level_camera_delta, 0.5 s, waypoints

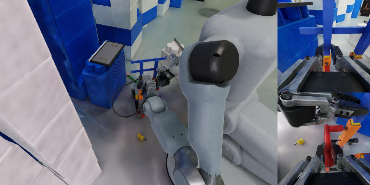R 77 754 700, -69 71 -15, -21 1 98, 16. L 17 701 749, -19 26 95, 98 1 20, 16. Camera 1000, 0 75 67, 100 0 0

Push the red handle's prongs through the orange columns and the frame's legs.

R497500516501501500484 L500500500500500500484
